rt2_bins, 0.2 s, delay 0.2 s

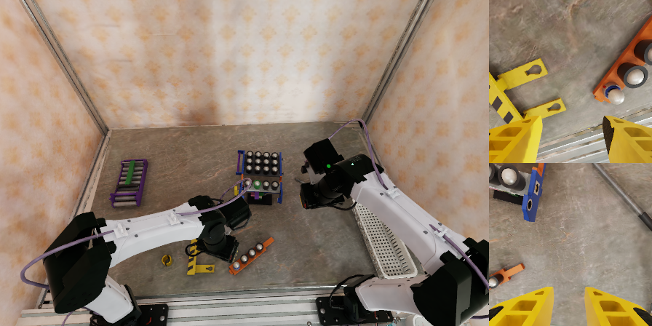R 257 -209 181, 30 4 -95, 15 -99 1, 24. L 154 64 82, 3 -6 -100, -40 -92 4, 51. Camera -119 16 833, 62 -4 -78, -5 -100 2

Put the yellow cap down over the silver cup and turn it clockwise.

0 128 128 128 128 128 128 189 129 148 127 127 123 127 116
